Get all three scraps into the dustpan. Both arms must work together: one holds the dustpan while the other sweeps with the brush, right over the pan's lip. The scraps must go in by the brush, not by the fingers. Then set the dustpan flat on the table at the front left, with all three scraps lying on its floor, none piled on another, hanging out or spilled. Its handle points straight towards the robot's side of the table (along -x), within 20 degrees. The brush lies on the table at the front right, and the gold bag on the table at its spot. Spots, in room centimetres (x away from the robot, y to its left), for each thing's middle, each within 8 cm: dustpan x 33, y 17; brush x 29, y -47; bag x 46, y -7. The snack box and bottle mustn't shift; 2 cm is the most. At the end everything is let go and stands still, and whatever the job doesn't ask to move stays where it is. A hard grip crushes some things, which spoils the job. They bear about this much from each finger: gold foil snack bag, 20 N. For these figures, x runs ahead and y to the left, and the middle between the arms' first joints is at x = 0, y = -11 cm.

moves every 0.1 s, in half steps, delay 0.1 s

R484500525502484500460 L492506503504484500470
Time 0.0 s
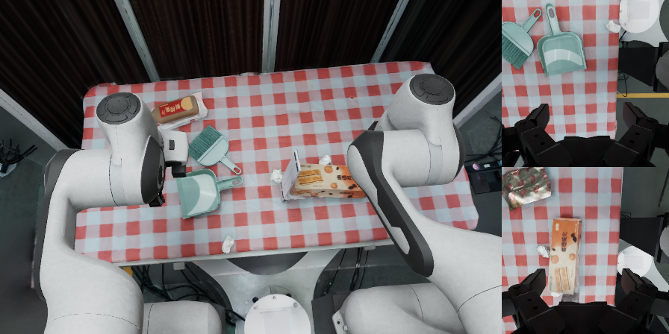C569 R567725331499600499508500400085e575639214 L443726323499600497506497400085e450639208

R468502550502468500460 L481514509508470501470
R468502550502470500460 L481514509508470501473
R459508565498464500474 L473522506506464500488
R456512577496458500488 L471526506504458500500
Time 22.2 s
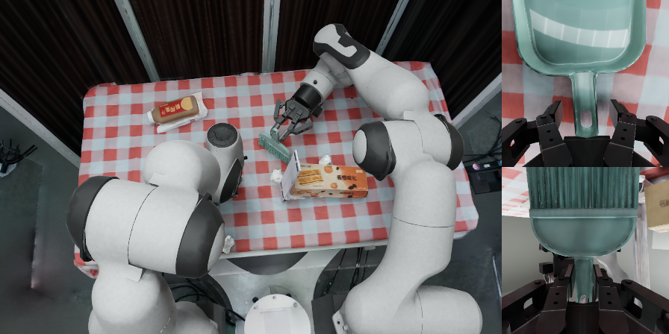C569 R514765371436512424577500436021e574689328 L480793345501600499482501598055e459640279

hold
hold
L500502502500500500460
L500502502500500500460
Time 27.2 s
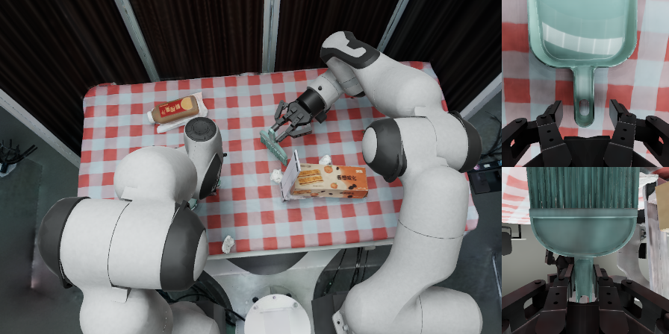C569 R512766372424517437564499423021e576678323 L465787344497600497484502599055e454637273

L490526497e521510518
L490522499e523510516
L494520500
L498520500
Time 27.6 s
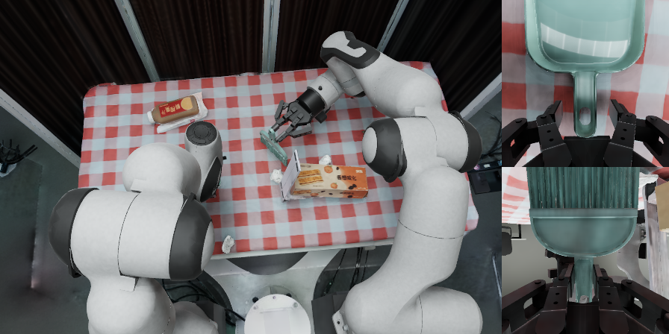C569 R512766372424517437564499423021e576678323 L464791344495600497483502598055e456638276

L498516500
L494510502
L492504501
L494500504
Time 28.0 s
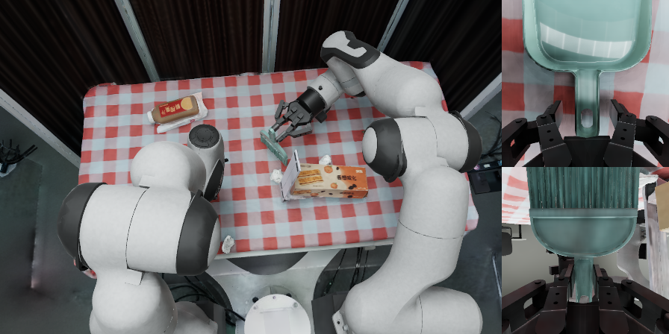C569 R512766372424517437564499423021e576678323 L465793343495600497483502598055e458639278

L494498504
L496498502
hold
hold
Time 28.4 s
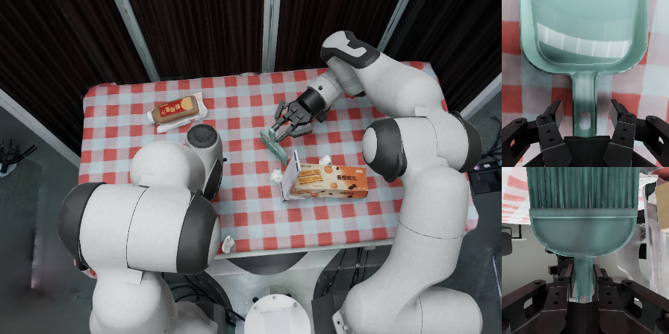C569 R512766372424517437564499423021e576678323 L464793344495600498483501599055e458640278

hold
hold
hold
L498500498500500500460
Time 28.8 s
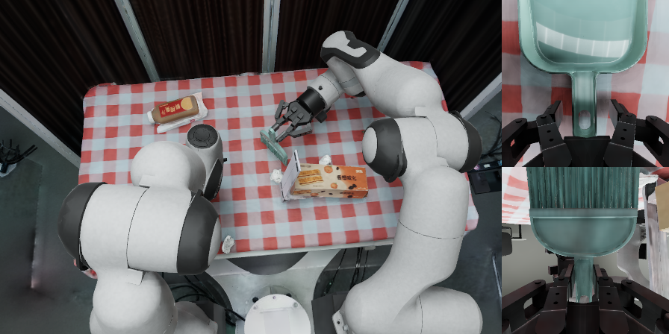C569 R512766372424517437564499423021e576678323 L464793344495600498484501599055e458640278

L498500498500500500460
L498500498500500500460
L498500498500500500463
L498500498500500500469
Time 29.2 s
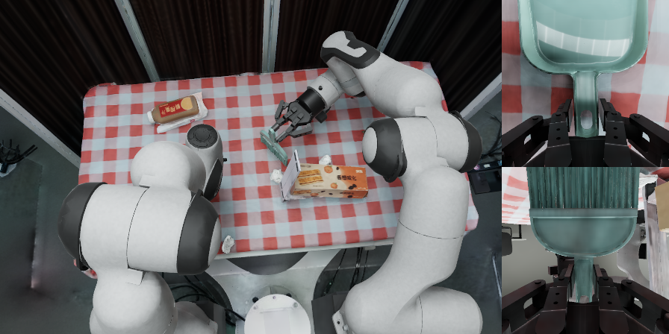C569 R512766372424517437564499423021e576678323 L464793344495600498484501599031e458640278

L498500498500500500469
L498500498500500500469
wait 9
R500494494502504498490 L490470497500510500490
R501490488504510498490 L480442495500520500490
R501486486506512496490 L478428496500524500490
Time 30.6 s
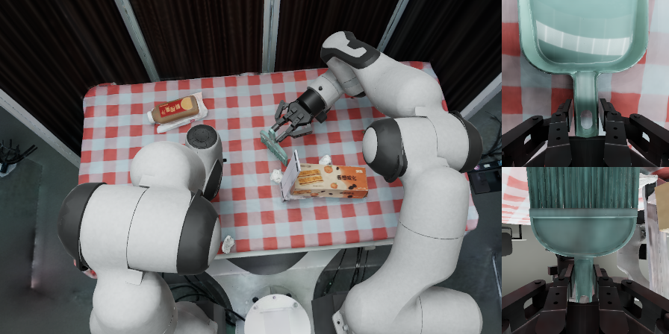C569 R512766371424518437564499423021e576677323 L463793344495600498486501599031e457639277

R502486478506518494490 L472424496500532500490
R502486474506524494490 L468430494502540500490
R500486472504528494490 L463446491502546500490
R500486470504530494490 L459460489502550500490
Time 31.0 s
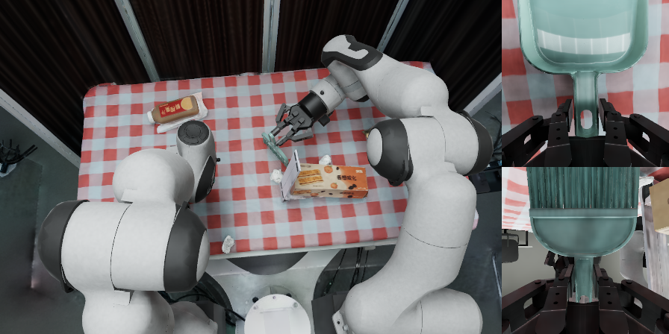C569 R513766368422524442559500420021e576670319 L460786343496600499502501600031e454636271

R500488472502528494490 L459470489500550500490
R500490476502526496490 L460474493500550500490
R497488484502520498490 L462476495500550500490
R492490493500514502490 L462474497502550500490
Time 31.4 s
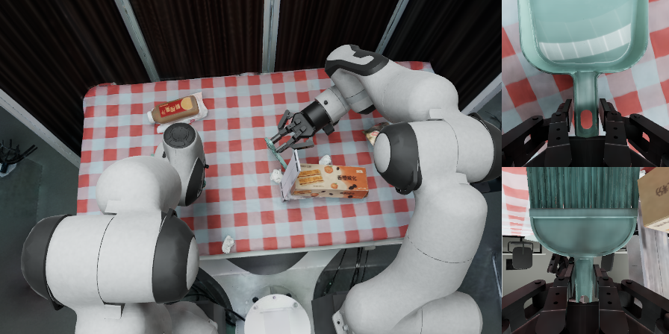C569 R513766363418529451552500414021e576661313 L453784341497600500528501596031e451635267

R482492505497510508490 L464474497502550500490
R471494512495508512490 L464472497502550500490
R461496513493504514490 L464472497502550500490
R453498511491500515490 L462472497502550500490
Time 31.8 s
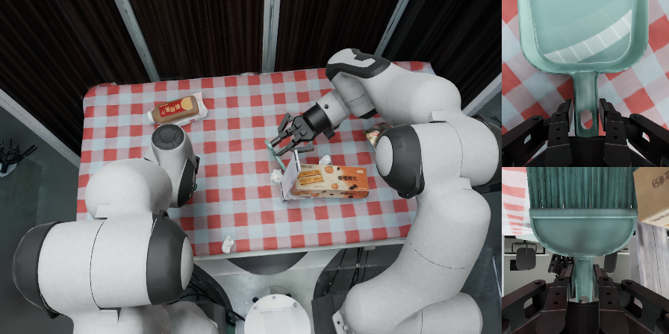C569 R512765361417530452550500413021e575659311 L448783340497600500552502586031e449634265

R448498502489492517490 L462472497502550498490
R444500498489486519490 L462472497502550498490
R444500496489480517490 L462472497502550498490
R446502494489474515490 L464472497502550498490
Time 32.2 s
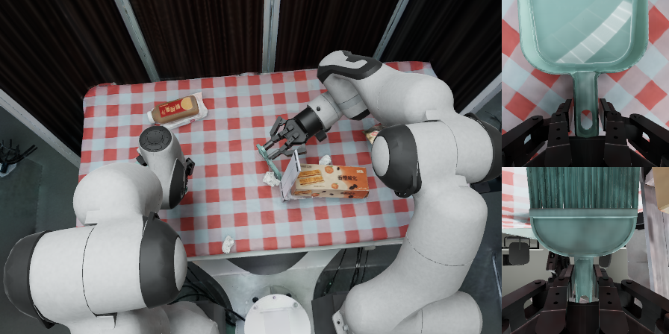C569 R506764358419525447554500416021e574660312 L442782339497600500573502569031e447633264

R449504488491468513490 L466472496502550498490
R451506484491466511490 L466472496500548498490
R451506480489464509490 L468472496500548498490
R452506476489464507490 L466472496500548498490
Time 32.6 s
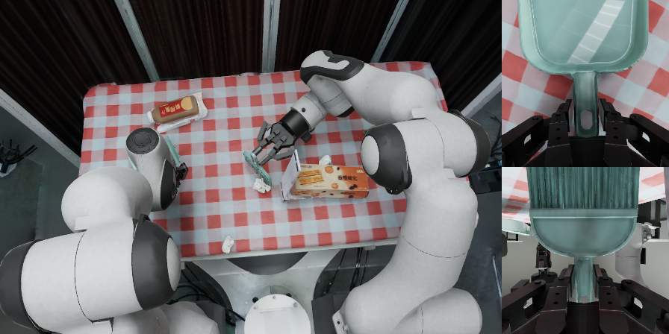C569 R499764353426519435566502425021e570665316 L436781338498600501588502547031e445633262

R450506474489464507490 L466472496500548498490
R450506472488464505490 L466472496500548498490
R450504470488464503490 L466472496500548498490
R452502470488464503490 L466472496500548498490
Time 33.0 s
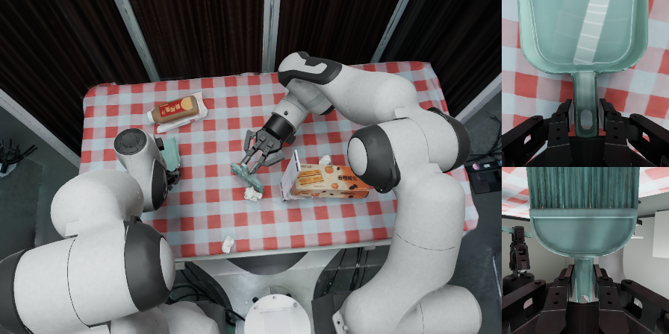C569 R492764345439516422579503438021e565669318 L430780338498600501597501523031e443633260

R467478488490468499490 L466472496500550498490
R482452503492474497490 L464472495498550498490
R496436496494474496490 L464472495498550500490
R503428480498472496490 L464472497500548500490
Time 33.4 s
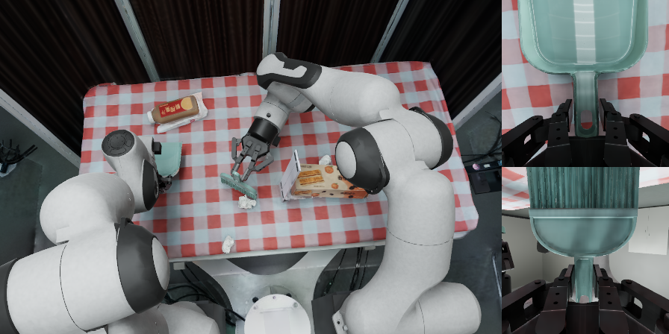C569 R486761340452514413588503452021e561672319 L425779336499600500600501497031e442633259

R504448452500472494490 L466472502500544500490
R499466430503472492490 L468472502500540500490
R494484411503474492490 L470472504500536500490
R497492400503474492490 L471474506500534502490
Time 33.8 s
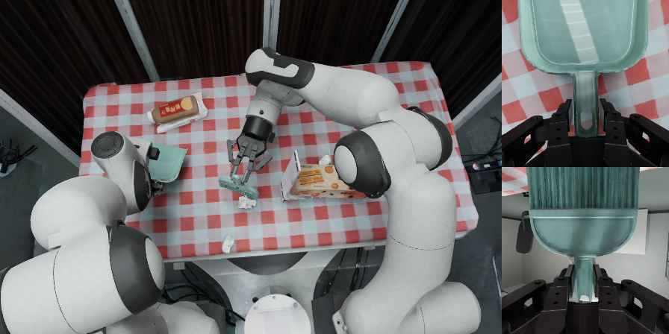C569 R486754333465516408594503465021e559669317 L421778335500600500597500475031e441632257

R500498396504474494490 L471474508500534502490
R501500398506476496490 L471476508500534502490
R503498402508476499490 L473476508500536502490
R503498402508478499490 L473478510500534502490
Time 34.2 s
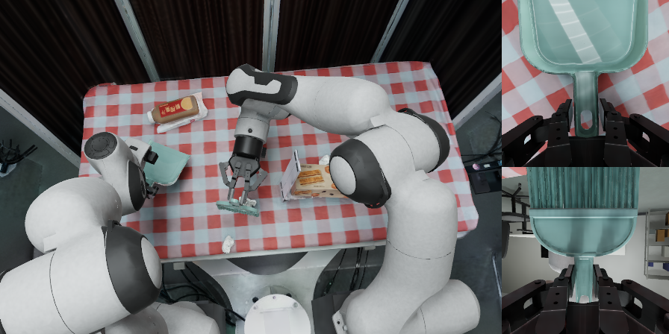C569 R485754318479518404598501478021e555663312 L418778334500600500591500458031e440632257

R505498404508478499490 L475478510500534502490
R505498404508478499490 L475480512500534502490
R505498404508476499490 L477482512500534502490
R505498404508476499490 L477484514500534502490
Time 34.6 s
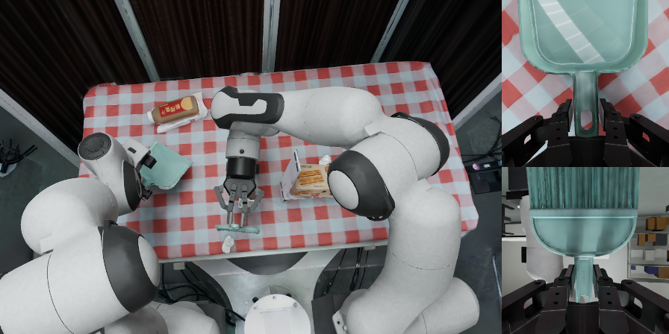C569 R485754303491521403600501491021e552657306 L415778334500600501582500443031e439632257

R503506408508478501490 L477486514500536500490
R504512418508480501490 L479488516498536500490
R505516432508484501490 L481490517498532500490
R505512458506490500490 L487490517498522500490
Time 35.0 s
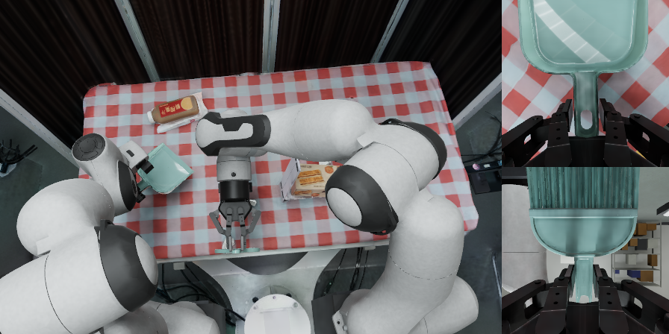C569 R485755288503525403600501503021e549653301 L412777334500600502570501429031e439632257

R503518480504494500490 L487492519498524500490
R502524498 L485494519498526500490
R500528506 L483496519498528502490
R498522506 L485496519498520502490
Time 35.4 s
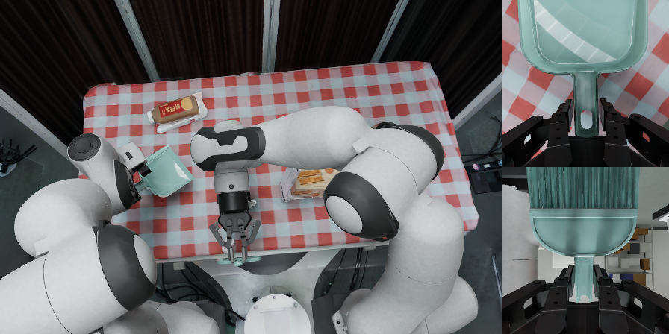C569 R486758283507528404600500507021e548652299 L411777334501600502560501420031e439632256

R496522506 L487498519498516502490
R493524508 L487498519498516502490
R491528507 L486500521496516502490
R491530507 L484500521496518502490
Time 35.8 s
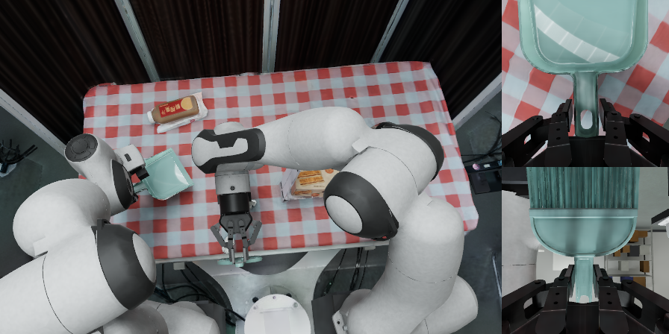C569 R487760283507529405600500507021e548653299 L410777334502600503552501414031e438633257

R491530507494502500490 L484500521496518502490
R491526507494502500490 L486500521496514502490
R491520509 L489498519496508502490
R491516511 L493498518
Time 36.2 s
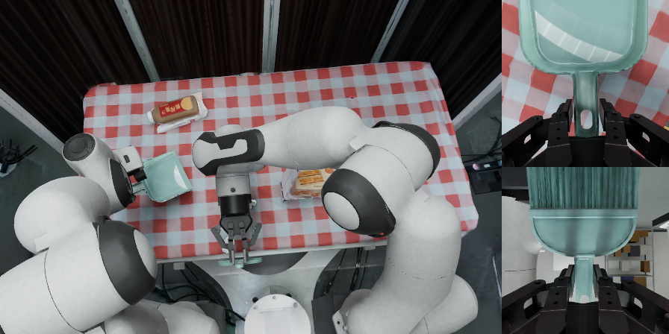C569 R487763283506529404600500507021e547654300 L408777335502600502544501410031e439633258

R491512511 L495496518
R491510511 L495496518
R491510511 L495496518
R491510511 L495498516
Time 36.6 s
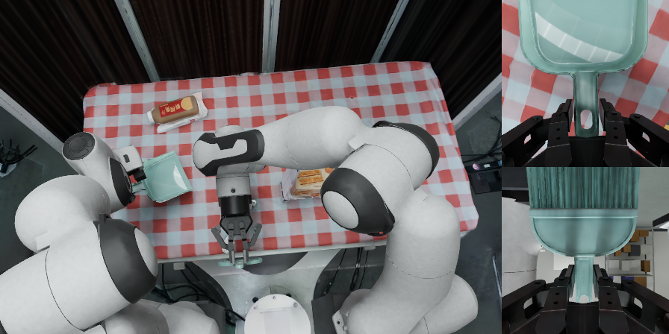C569 R487763283506528404600500507021e547654301 L408777335502600502543501410031e439633259

R491508511 L495500512
R491506511 L496502506
R491502507
R496498504
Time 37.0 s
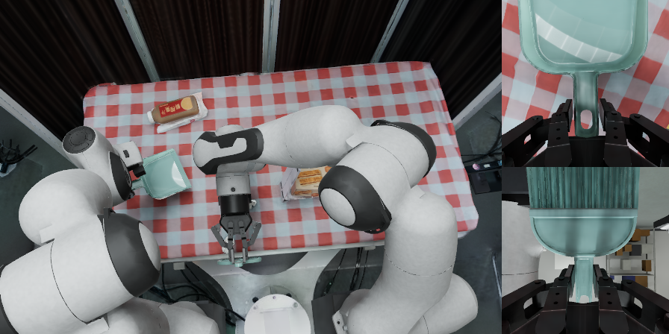C569 R486765284505528404600501506021e547656302 L408777337501600501543500410031e439633261

R500494500
R502492498 L502498498
R504492498 L504496498
R504494498 L504496498
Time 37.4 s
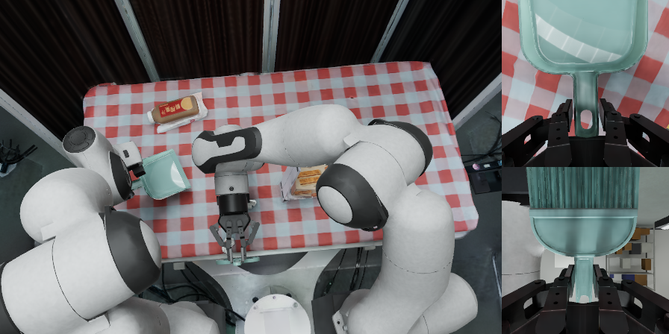C569 R485765284506526404600501506021e546657303 L407777337501600500543500410031e440633261

R504496500 L504496498
R504498500 L504498498
L504496498
L504498498
L504498498
L504498498
L504498498
L504498498
L504498498
L504496498
L502496498
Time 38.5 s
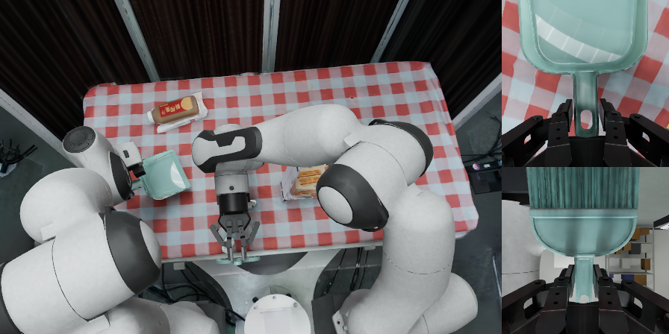C569 R486765285506527404600501506021e546657303 L407777337501600500543500410031e440633261

R502500496
R502500496
R502500496
hold
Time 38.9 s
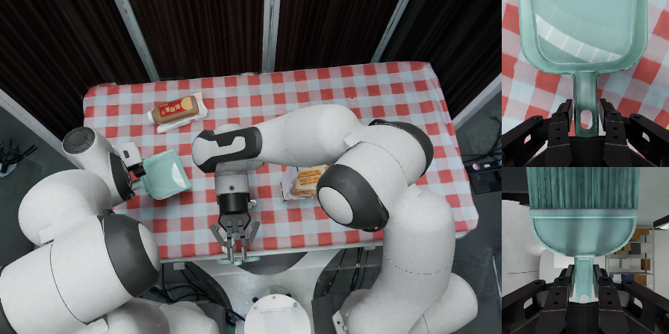C569 R486765285506527404600501506021e546657303 L408777337501600501543500410031e439633260

hold
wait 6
R489504517
R482506533500504500490 L498502500
R478506555502508500490
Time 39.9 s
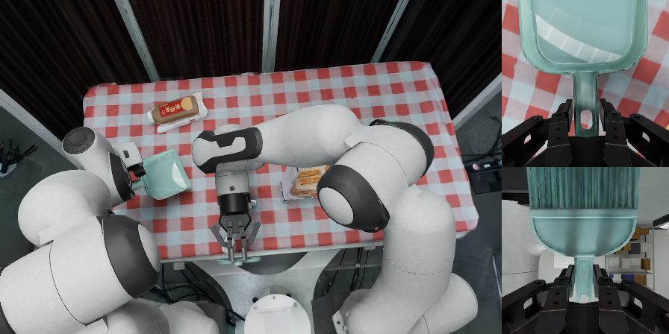C569 R486764285506527404600500506021e546656303 L408777337501600501543500410031e439633260

R475506572502512502490
R476506582502514502490
R479508589502516502490
R481510589502514500490
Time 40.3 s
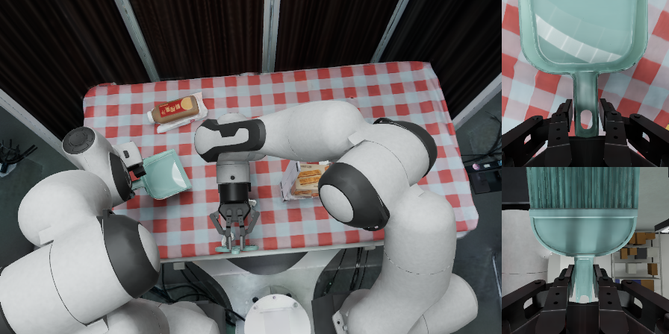C569 R485764293501531405600500501021e547657304 L408777337501600501543500410031e439633260

R481512589500514500490
R482512587500510500490
R482514587500508502490
R486516587500508502490
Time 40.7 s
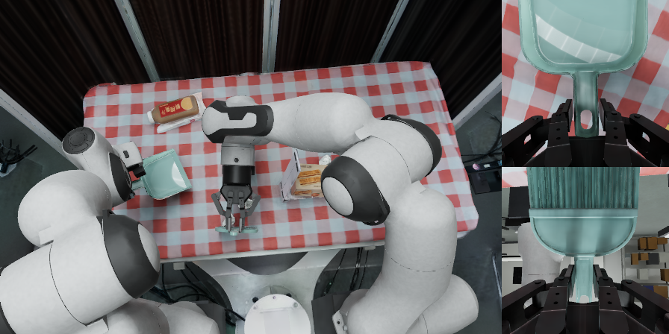C569 R484764305493535407600500493021e549658306 L408777337501600501543500410031e439633260

R487516589502506500490
R491516590502506500490
R494516588502506500490
R496516588504508500490
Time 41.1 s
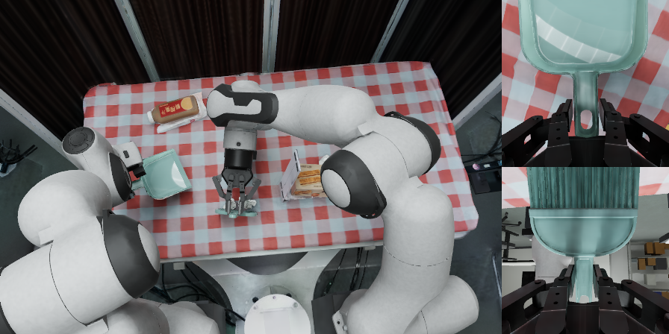C569 R484764317489539409599501488021e550661309 L408777337501600501543500410031e439633260

R498516586504508498490
R500516586504508498490
R502516584504508498490
R502518582506506498490
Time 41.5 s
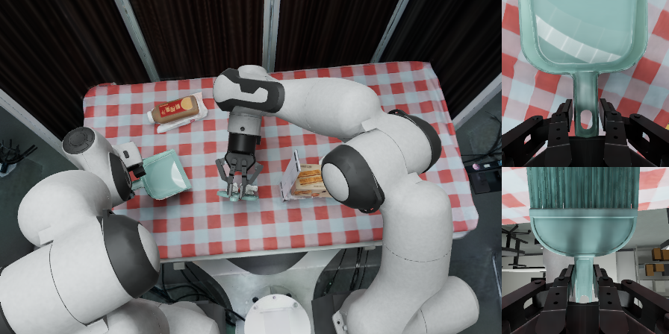C569 R485765329484544411599501483021e551663311 L408777337501600501543500410031e439633260

R502520582506504498490
R500520580506500498490
R500520580506498498490
R500522580506494498490
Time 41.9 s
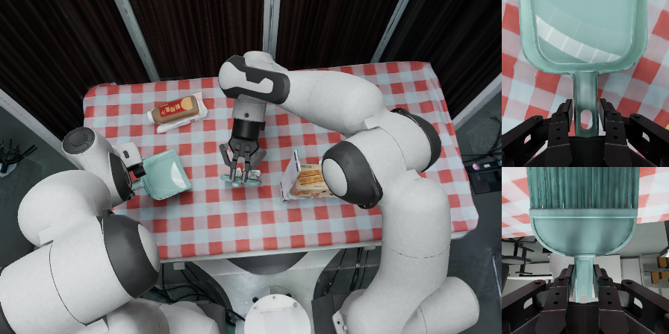C569 R486765340482549415598501480021e552666313 L408777337501600501543500410031e439633260

R502522580506492498490
R506522579508490499490
R510520579508490499490
R504490558500500500490
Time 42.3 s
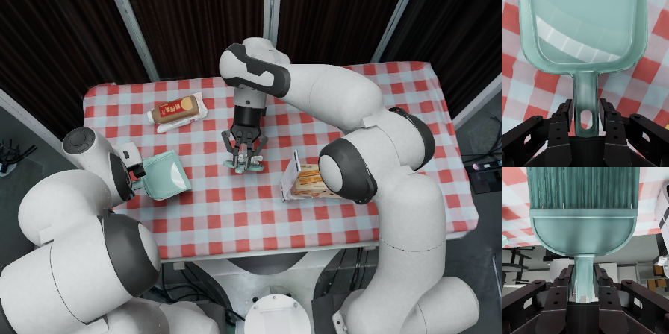C569 R489766350485554417599501483021e552670316 L408777337501600500543500410031e439633260

R497458540492512501490
R494454524488514503490
R496450526483528507490 L515502513502502500490
R498452530479538511490 L532506524502506500490
